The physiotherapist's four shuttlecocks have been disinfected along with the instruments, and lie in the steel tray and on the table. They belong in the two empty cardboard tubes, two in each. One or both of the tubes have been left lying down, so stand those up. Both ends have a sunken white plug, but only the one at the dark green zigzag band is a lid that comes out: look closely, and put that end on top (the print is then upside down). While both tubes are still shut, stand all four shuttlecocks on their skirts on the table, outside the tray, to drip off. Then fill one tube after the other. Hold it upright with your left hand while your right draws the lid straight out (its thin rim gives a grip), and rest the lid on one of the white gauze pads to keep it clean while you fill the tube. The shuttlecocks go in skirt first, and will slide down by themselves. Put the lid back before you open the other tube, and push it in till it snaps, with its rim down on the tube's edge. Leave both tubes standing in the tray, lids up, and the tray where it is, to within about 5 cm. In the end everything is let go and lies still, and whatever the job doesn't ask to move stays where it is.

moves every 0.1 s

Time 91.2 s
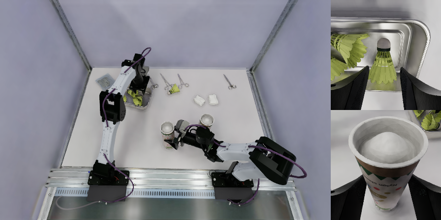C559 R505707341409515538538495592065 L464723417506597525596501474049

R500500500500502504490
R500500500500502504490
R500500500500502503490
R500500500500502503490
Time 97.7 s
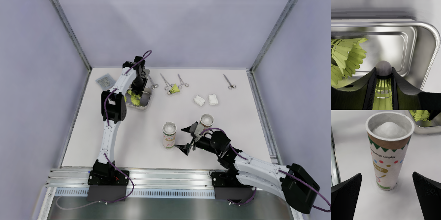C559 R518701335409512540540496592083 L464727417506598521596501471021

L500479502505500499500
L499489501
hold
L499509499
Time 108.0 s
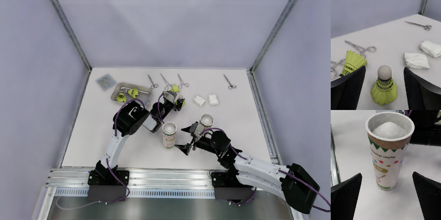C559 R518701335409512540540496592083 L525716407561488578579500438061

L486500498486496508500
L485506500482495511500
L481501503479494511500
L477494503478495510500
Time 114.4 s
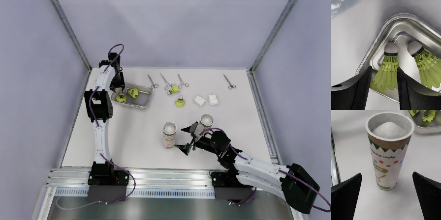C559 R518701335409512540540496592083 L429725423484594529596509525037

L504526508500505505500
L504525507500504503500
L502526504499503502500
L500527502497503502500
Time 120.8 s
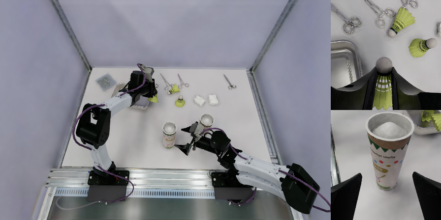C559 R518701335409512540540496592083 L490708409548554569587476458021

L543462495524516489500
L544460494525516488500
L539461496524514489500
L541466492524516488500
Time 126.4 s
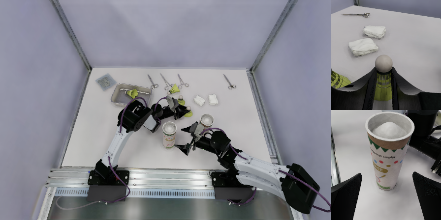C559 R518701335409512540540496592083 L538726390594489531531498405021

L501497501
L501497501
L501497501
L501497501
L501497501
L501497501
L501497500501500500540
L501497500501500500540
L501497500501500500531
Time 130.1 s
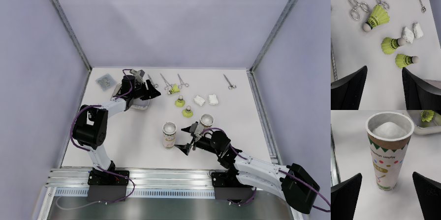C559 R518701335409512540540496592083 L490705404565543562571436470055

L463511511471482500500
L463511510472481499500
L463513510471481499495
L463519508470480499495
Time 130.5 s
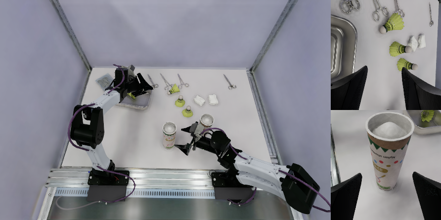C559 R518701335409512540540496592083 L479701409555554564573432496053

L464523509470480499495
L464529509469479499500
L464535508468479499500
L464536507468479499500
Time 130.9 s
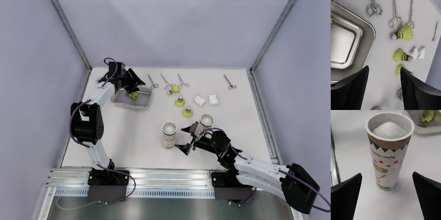C559 R518701335409512540540496592083 L468701414544566561570432523050

L465536507469478498500
L466537506470478498500
L467540505470478498495
L467542505470478498495
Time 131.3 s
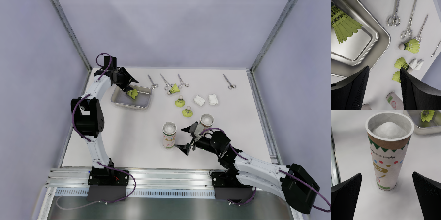C559 R518701335409512540540496592083 L459703417535576555563438546049

L467544504470477499494
L467546503470477499500
L468547500469477499500
L471547498470479498500
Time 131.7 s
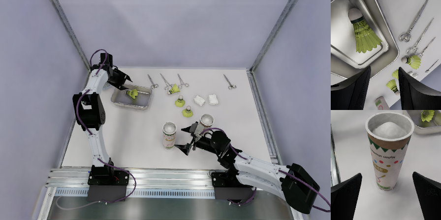C559 R518701335409512540540496592083 L448710423525586544549450571043

L479542494475483499500
L483539493478486499500
L486535494481489499500
L486532499484490499500
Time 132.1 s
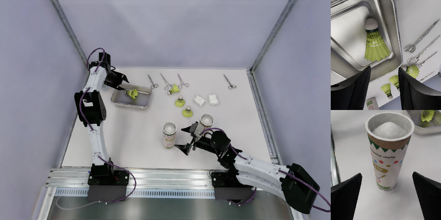C559 R518701335409512540540496592083 L443713423521591535541459582043

L487533499485491499500
L490532495486493499500
L493530495488494499500
L495528497490496499500
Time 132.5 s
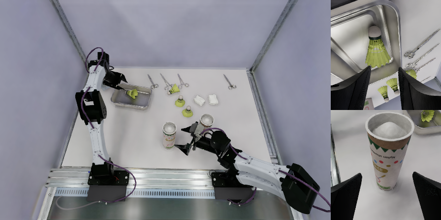C559 R518701335409512540540496592083 L440715425519593532536463586043

L494527500491496499500
L493528502492496500500
L493529501491496500500
L495529497491496499500
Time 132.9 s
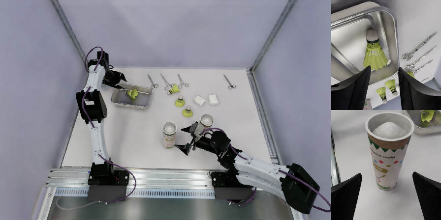C559 R518701335409512540540496592083 L439716427519593532535463586043

L496527496491497499500
L497527494491497499500
L497527494491497499500
L497527494491497499500
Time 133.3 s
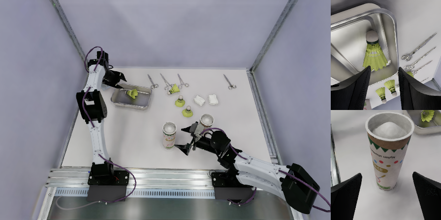C559 R518701335409512540540496592083 L439716427519593532534463586043

L498527494491497499500
L498525494492498499500
L499517495494499500500
L500505498
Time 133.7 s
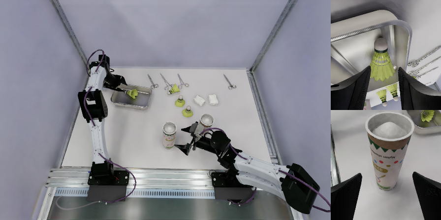C559 R518701335409512540540496592083 L438723426519595525532470590043

L500498500
L500495502
L500498501
L501498500
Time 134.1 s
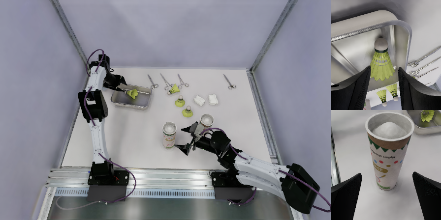C559 R518701335409512540540496592083 L438723426519595525532470590043

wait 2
L501505503502500500500
L502512505
L503521506
L503526507
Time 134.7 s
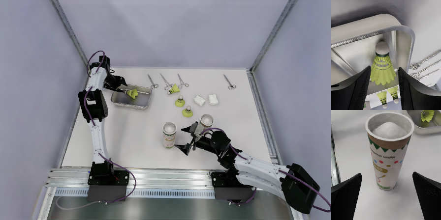C559 R518701335409512540540496592083 L438725426519595525532470590043

L503527508
L503526509
L504526508
L505529505500500500500
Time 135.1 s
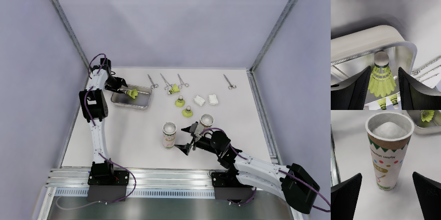C559 R518701335409512540540496592083 L438730428518595527531469590043

L505525501
L505519501
L505513501
L505510501
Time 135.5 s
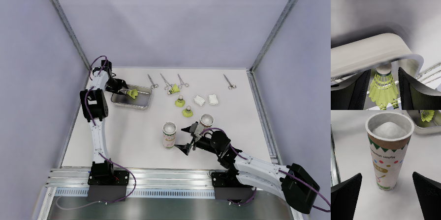C559 R518701335409512540540496592083 L438734428518595526531469590043

L506510501499501500477
L506510500499501500477
L505509499499501500483
L505505500
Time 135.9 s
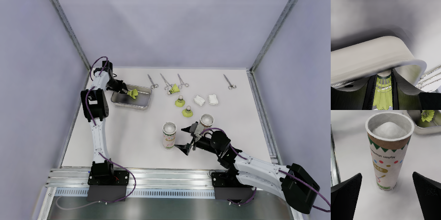C559 R518701335409512540540496592083 L439736428518595526532470590021

L503503500
hold
hold
L499497497
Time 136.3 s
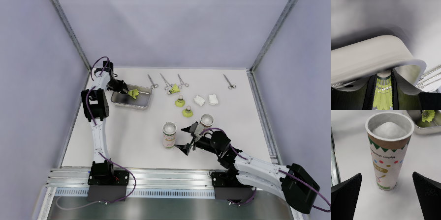C559 R518701335409512540540496592083 L439736428519595526532469590021

L498493495498500499500
L497486491497500499500
L497479487496500499500
L495470486496500500500
L493461488
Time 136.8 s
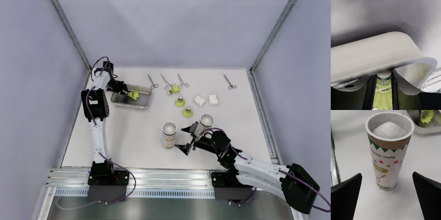C559 R518701335409512540540496592083 L439736426519596522532473591021

L492454495502500500500
L491451501505499500500
L492455502506500500500
L493459503506500500500
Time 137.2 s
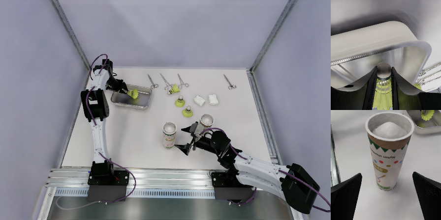C559 R518701335409512540540496592083 L440732425519596520532475591021

L493464501506500500500
L493465501506500501500
L493466502506500501500
L493466502506500501500
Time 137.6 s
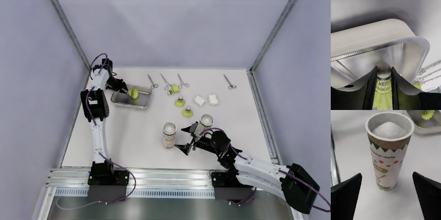C559 R518701335409512540540496592083 L439730425519596521532474591021

L494468502506500500500
L494475502505500500500
L497487502
hold
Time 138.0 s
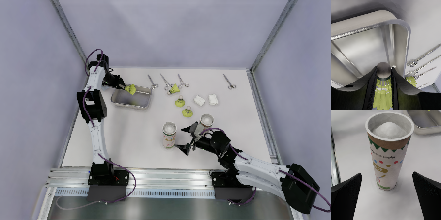C559 R518701335409512540540496592083 L437721426518595527531469590021

L502507499
L503508499
L502508499
L502508499
L501507500
L502507500
L501507500
L501507500
L500507500
L501506500
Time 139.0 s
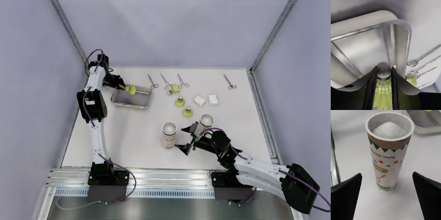C559 R518701335409512540540496592083 L437722425518595526532470590021

L501504500
hold
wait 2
L502497500503502501500
L505495500505504502500
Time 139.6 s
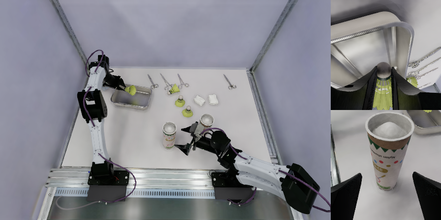C559 R518701335409512540540496592083 L437724425519595525532470590021

L509492500509509504500
L513482501514513506500
L519468503521517508500
L525457505526520509500
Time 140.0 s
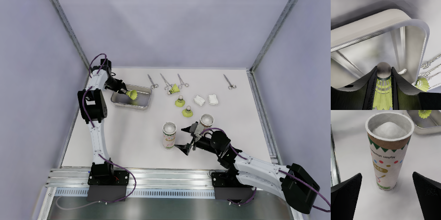C559 R518701335409512540540496592083 L440727422519595526542468585021

L526454507528521510500
L525456508529520511500
L525461505528520511500
L526464501527520512500
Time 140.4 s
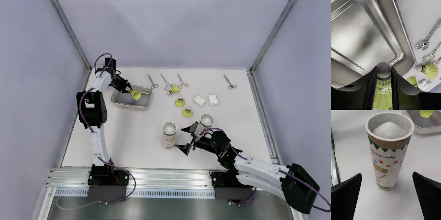C559 R518701335409512540540496592083 L449720420521589540560456567021

L528462500528520512500
L529459501530520512500
L529458501531519511500
L529457501531518511500
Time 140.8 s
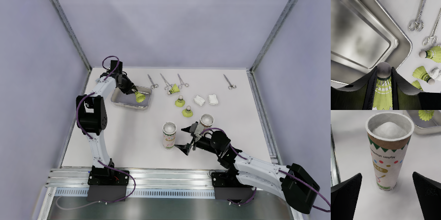C559 R518701335409512540540496592083 L458715416523582552575451545021

L529458502532518510500
L530459502532517510500
L531461501533517510500
L531461501534516510500
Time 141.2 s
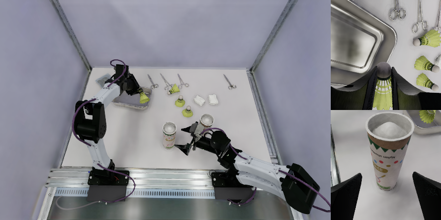C559 R518701335409512540540496592083 L468710412528572563585450519021

L532462500535516509500
L532461500536515508500
L533461500536514507500
L534461500537513507500
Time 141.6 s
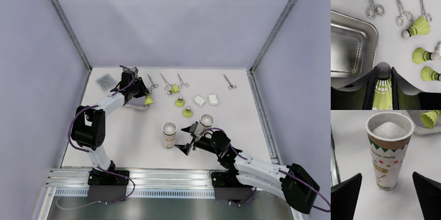C559 R518701335409512540540496592083 L476708409535561571589454496021

L535461500538512506500
L535462499539512505500
L535462498539511504500
L535461497540510503500
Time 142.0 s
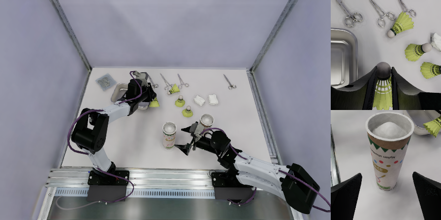C559 R518701335409512540540496592083 L489708404544544578589466469021

L536461495541509501500
L537463493542509500500
L537467491541508499500
L537474490539507499500
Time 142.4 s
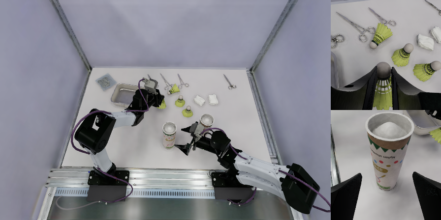C559 R518701335409512540540496592083 L501706400554522581584481449021

L536484487536506498500
L535487485534505497500
L530490486528504496500
L525491487523503495500
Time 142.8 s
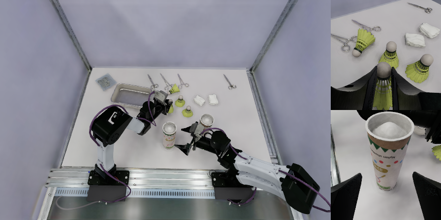C559 R518701335409512540540496592083 L513712395562507578578496438021

L513484493517501494500
L506489496513499494500
L503494497510498494500
L502498496508498495500
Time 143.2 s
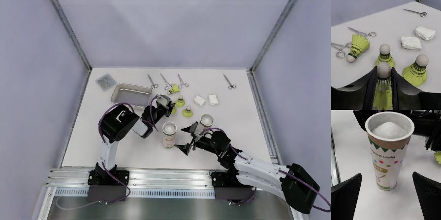C559 R518701335409512540540496592083 L516715394564499577577500436021

L502503496505499496500
L500499497505499496500
L499494498505498496500
L499495498505498496500
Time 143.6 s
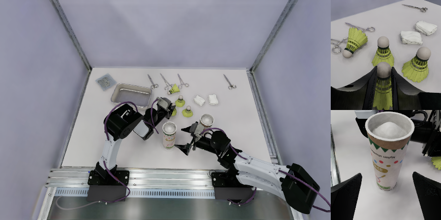C559 R518701335409512540540496592083 L516719394564500577577500436021

L499494498505498496500
L499493498505498496500
L499495498504498497500
L499495498504498497500
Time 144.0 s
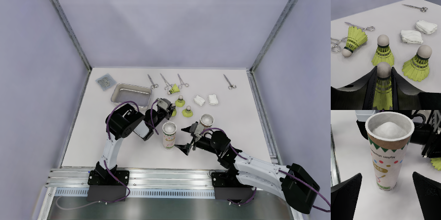C559 R518701335409512540540496592083 L516720394564499577577500436021

L499498498503498498500
L499499498503498498500
L499498498502498498500
L499497498502498498500
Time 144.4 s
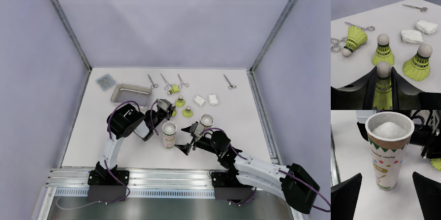C559 R518701335409512540540496592083 L516721394564498577577501436021

L499496498502498498500
L499496498502498498500
L499496498502498498500
L499496498
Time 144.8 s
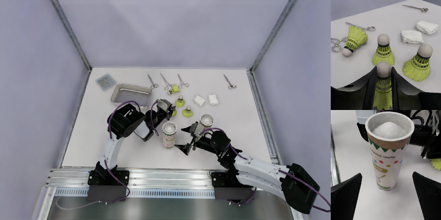C559 R518701335409512540540496592083 L516721394563497577577500437021

L499496498502499499540
L499496498501500499540
L500496499502500499531
L500494500
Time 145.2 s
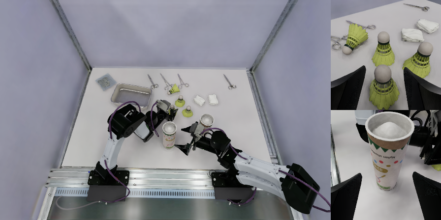C559 R518701335409512540540496592083 L516722393563498578578501437061

L501493500
L501493500
L501493500
L501493500
L500493501
L501493501
L501493500
L501493500
L501493501
L501493501
L500493501
L500493501
L500493501
L500493501
L500493501
L500493501
L497488498
L494484495
L490476490501500499500
L487465487
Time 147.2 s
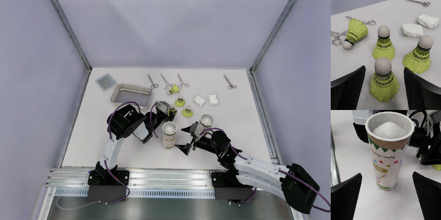C559 R518701335409512540540496592083 L514722391563500578578501437061

L490463489501503500500
L493476491498505505500
L495499498492508513500
L496520502485510520500
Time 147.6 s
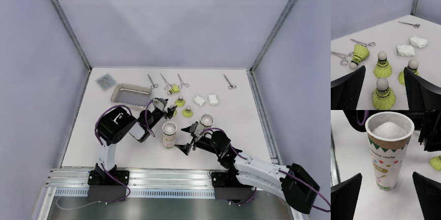C559 R518701335409512540540496592083 L513705389565489575575504434061

L494529512480510525500
L495527519479511526500
L495524522479513526495
L494525520478514526495
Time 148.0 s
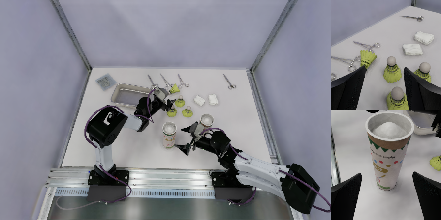C559 R518701335409512540540496592083 L512702397570499571571510430061

L493533521476516526491
L493539521474518525494
L491552519472518522489
L490572516469516521493
